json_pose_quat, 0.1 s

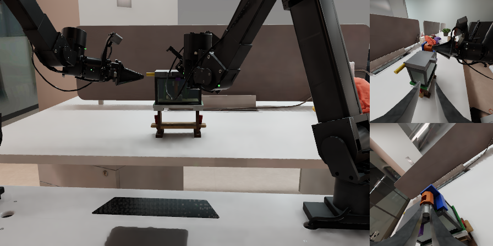R 455 -36 199, 100 8 0, 6 -74 -67, 13. L 420 114 181, 38 -91 -18, -92 -38 -2, 29. Camera -474 -85 264, 97 8 -23, 8 -100 0
{"right": {"position": [0.455, -0.036, 0.199], "rotation": [0.282, -0.669, 0.228, -0.649], "gripper": 0.013}, "left": {"position": [0.420, 0.114, 0.181], "rotation": [0.349, 0.634, -0.433, 0.538], "gripper": 0.029}}

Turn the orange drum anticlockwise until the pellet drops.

{"right": {"rotation": [0.242, -0.682, 0.187, -0.664], "gripper": 0.000}, "left": {"position": [0.420, 0.114, 0.182], "rotation": [0.348, 0.634, -0.433, 0.538], "gripper": 0.030}}
